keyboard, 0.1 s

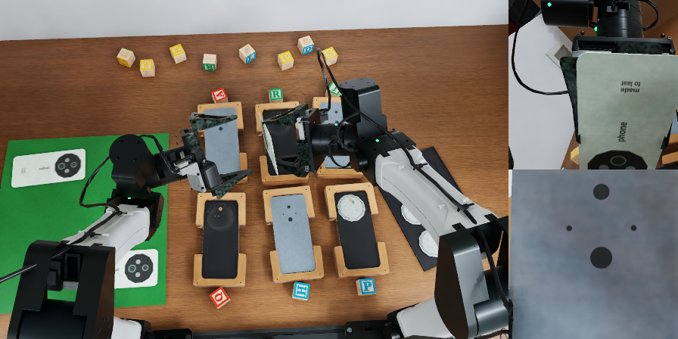R 36 726 340, -89 42 17, 18 68 -71, 73. L -26 684 310, 95 0 31, 23 65 -72, 99. Camera 916, 0 93 36, 100 0 0

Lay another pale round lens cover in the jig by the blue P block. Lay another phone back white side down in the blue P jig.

R> d13 f7 s10 i4 l5 x11 L> a13 f1 w23 k6 q4 l1
